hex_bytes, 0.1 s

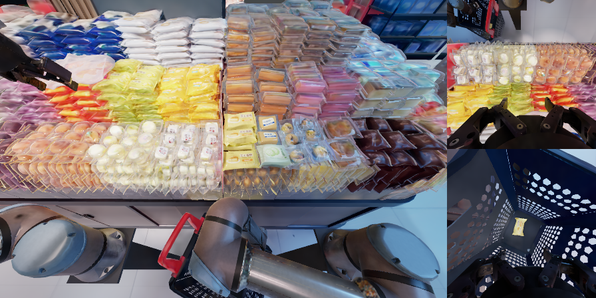R 35 1127 22, 0 100 0, 4 0 -100, 88. L -476 244 421, -1 89 46, -100 -1 0, 88. Camera 813, 0 79 62, 100 0 0

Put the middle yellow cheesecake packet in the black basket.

80580077D800800800008800800800800800800000
